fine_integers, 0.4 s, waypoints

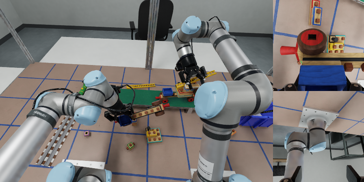R 414 -232 376, -82 -32 -48, 35 -94 3, 73. L 269 130 255, 1 -35 -94, 20 -92 34, 64. Camera -110 57 897, 67 3 -74, 6 -100 1
41352,-23205,37584,25062,4254,-14706,7292,26873,13033,25458,27719,2766,-348,6397

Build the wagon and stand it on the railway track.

41348,-23228,37608,25060,4261,-14704,7247,32907,27022,20739,27583,7723,-2208,2402
